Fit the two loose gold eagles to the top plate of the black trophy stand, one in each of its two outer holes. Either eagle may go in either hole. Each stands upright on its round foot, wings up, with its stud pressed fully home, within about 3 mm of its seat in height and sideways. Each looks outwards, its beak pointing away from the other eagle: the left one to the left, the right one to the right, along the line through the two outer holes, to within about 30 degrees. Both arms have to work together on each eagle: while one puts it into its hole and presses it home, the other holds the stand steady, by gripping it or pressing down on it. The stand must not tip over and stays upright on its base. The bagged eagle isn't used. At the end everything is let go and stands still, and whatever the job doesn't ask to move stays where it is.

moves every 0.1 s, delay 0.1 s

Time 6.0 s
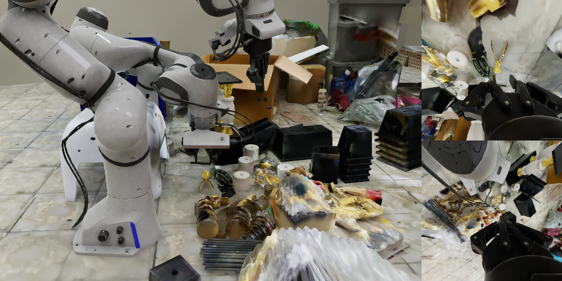C522 R535561487513596526541470586000e409492442 L495627513499593537400499499044e398533550

R498496512502502503500 L505514488501494499500
R498496511502502503500 L504513489501495499500
R498496511502502503500 L504513490501495499500
R498496511502502503500 L504513490501495500500
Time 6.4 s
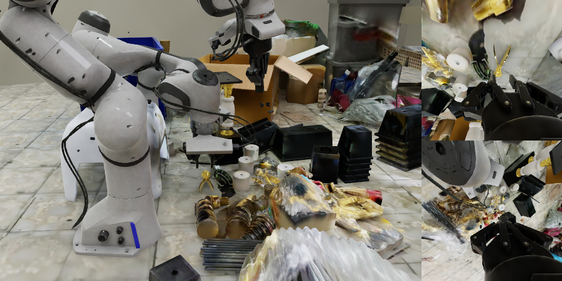C522 R535561489513595527542470586000e410491442 L496630512498593537400500495044e399535549

R498496510501502503500 L503510491501496500500
R498496509 L503508492500497500500
R499496508 L502506493
R499496508 L502505493
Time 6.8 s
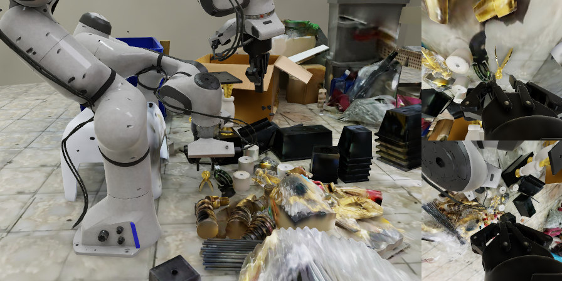C522 R534561489512595527543470585000e410491442 L496632511497593537400500493044e400536548

R499496507 L502504494
R499496507 L502504494
R499495507 L502504494
R498495507 L502504494
R499496506 L502504494
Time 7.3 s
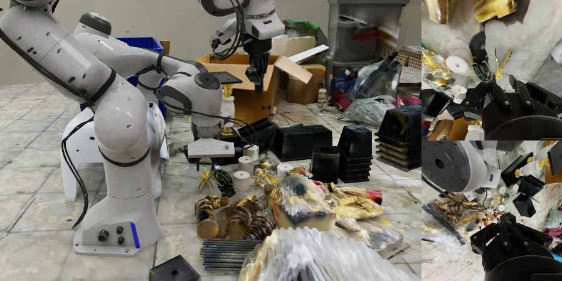C522 R534561490512595527544470585000e410491442 L496632511497593537400500493044e401537547

R499497505 L502504495
R499498505 L502503497
R499498505 L501502498
R499497505
